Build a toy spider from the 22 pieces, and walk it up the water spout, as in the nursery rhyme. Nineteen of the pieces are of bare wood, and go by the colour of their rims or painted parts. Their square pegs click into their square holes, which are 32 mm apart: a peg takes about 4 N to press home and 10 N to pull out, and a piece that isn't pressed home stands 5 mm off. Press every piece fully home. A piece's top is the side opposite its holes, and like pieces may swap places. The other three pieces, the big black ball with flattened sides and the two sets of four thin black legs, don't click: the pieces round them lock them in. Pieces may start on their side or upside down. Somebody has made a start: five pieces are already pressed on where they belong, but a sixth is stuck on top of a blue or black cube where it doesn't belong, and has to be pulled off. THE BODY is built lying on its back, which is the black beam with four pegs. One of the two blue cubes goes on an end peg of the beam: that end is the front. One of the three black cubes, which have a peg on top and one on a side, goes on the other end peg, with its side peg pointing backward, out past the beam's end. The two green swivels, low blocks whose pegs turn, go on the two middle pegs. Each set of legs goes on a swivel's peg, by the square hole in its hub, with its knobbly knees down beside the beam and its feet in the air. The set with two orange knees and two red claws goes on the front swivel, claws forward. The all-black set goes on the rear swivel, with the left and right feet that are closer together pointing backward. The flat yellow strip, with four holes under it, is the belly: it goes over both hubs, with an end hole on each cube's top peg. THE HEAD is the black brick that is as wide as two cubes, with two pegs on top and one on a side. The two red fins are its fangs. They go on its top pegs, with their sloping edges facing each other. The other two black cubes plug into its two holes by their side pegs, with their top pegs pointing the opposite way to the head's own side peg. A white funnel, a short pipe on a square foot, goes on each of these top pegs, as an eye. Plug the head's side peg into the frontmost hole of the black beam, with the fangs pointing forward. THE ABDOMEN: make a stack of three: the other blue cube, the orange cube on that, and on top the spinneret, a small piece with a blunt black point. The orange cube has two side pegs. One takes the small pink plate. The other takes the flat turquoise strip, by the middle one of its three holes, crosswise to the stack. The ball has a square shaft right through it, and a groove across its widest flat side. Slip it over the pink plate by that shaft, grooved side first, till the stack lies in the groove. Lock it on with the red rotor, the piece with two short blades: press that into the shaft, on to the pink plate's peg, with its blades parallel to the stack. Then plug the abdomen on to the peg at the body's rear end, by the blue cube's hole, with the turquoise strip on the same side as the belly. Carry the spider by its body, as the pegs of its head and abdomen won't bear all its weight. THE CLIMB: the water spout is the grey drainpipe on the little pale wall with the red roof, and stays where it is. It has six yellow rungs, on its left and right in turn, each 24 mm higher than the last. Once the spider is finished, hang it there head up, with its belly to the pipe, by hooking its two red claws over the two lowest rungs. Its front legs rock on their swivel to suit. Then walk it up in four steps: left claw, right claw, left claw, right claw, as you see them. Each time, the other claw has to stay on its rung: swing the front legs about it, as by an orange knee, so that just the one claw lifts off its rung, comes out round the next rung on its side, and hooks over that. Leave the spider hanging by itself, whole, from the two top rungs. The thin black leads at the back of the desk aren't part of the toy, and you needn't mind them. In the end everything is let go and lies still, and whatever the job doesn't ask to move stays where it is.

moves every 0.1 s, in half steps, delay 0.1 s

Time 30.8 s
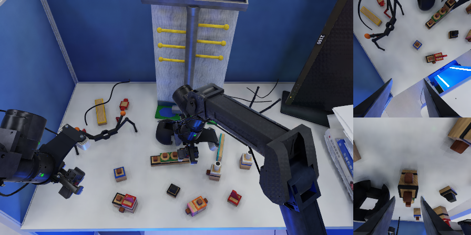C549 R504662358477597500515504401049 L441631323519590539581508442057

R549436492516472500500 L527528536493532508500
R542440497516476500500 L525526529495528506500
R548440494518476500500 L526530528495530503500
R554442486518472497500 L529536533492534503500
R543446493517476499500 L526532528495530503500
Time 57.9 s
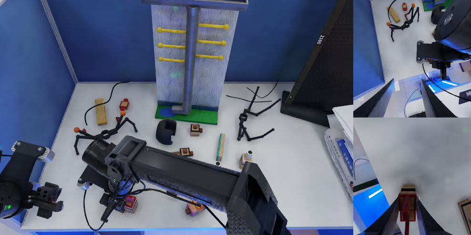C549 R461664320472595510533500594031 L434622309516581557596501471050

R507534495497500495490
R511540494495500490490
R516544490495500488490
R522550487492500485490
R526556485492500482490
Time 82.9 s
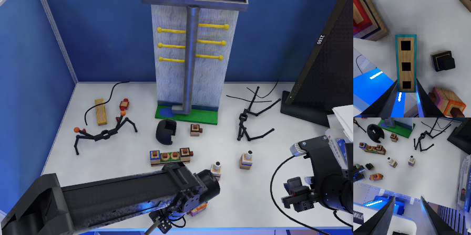C549 R567623312484579559597501525050 L496671312481596519572501569031

L503512500
L503514500
L503514500
L503506503
L503504503
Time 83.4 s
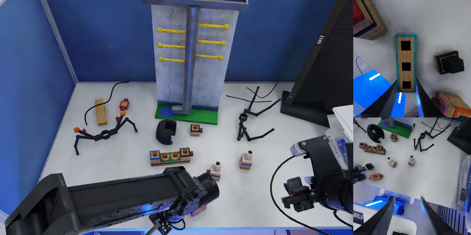C549 R567623312484579559597501525050 L496673311481596519572501569031

L504504501
L504504501
L504504501
L503502503
L504502501
L504502501
L504502501
L504502501
L503502500
L504502501
L504502501
R498510524497506500508 L504502501500500497524
R496520547494514500508 L504500501500500497523
R493528566496520502505 L504482495498500499519
R492530570497522503500 L495468485496500505500
R493526563499520502500 L495460488
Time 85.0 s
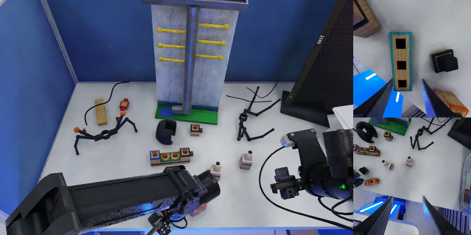C549 R566629320489583555598502518057 L498673312484597519572499569053

R490530560499520502500 L489446498500504503500
R487536560500522500500 L479432506500508500500
R486536559502522501500 L477428509498510499500
R484538555502522501500 L466428515498514499500
R484542552502522501500 L454430516498518499500
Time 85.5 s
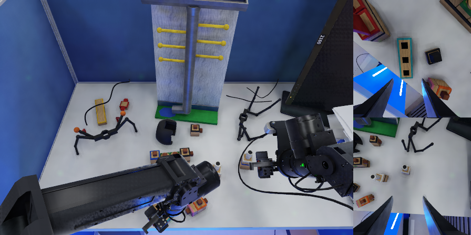C549 R563639334497585552600502503058 L497662312486597518575498566053

R482544551503522500500 L449428519500520497500
R484546547503520500500 L445432518500522497500
R482546542504520498500 L439438516500526497500
R486538535504518498500 L446446511501524498500
R491534532504514498500 L444448510504524498500
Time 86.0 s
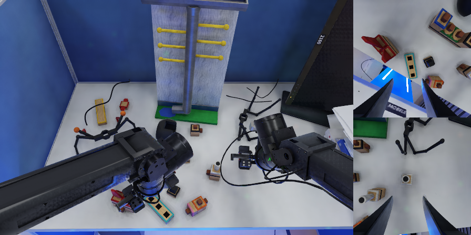C549 R558651343506586551599500489058 L486648318495598519583494555053

R498532530506510500500 L438450507504526498500
R499526526504506501500 L445456505504524498500
R500510516 L445458503506524500500
R501498508 L439456497507528498500
R500496506 L449460498508522499500
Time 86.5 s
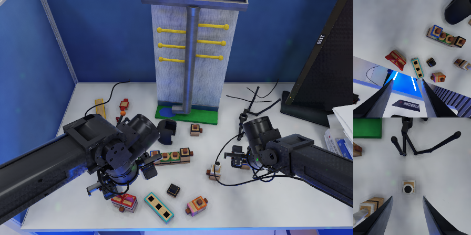C549 R557658348508585551599500484058 L473637320504597523592487537053

R502496504 L446462498510524501500
R502496504 L440462493511528502500
R500496503 L450466497510522501500
L450466491511524502500
L441466486513528503500
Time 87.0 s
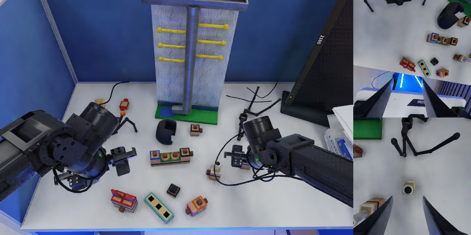C549 R557658348508585552599501484058 L462630321510595529596483522053

L454470489513520503500
L455472485515522505500
L443470480518526507500
L435464478523530510500
L440470475524532512500
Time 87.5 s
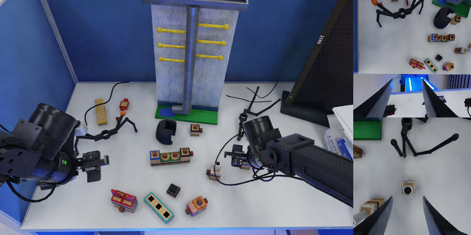C549 R557658348508585552599500483058 L450624318514591539599483503053

L463482481516522509500
L470486482516520509500
L467490480515520510500
L464486480516518512500
L479490487512512508500
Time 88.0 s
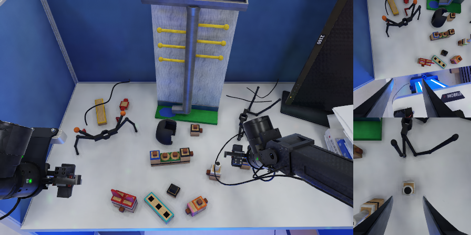C549 R557657348508585552599500483058 L440620313516586549598492483053

L485498490510510506500
L485504490510510506500
L484504488509510508500
L487502491508508507500
L488502492509508505500
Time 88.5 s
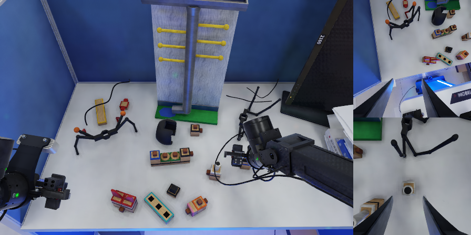C549 R557657348508585552599500483058 L437622311516584553597497477053

L488502492509508505500
L488500492509508505500
L492498493506506505500
L495496496505502504500
L497496497
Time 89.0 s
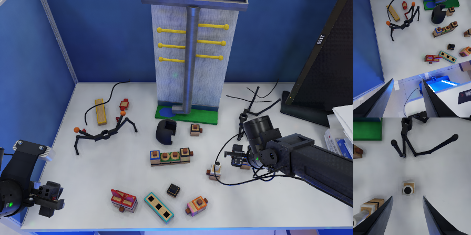C549 R557657348508585552599500483058 L435623309516582556596500472053

L496496499
L497496497
L497496497
L498498499
L498498499
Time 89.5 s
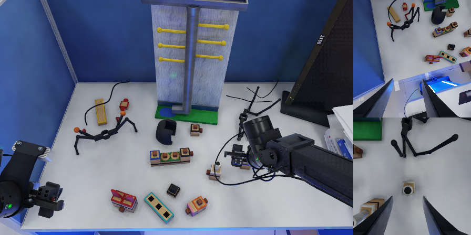C549 R557657348508585552599500483058 L434623309515581557596501472053

hold
R502514507
R502524513
R501522511
R501522508
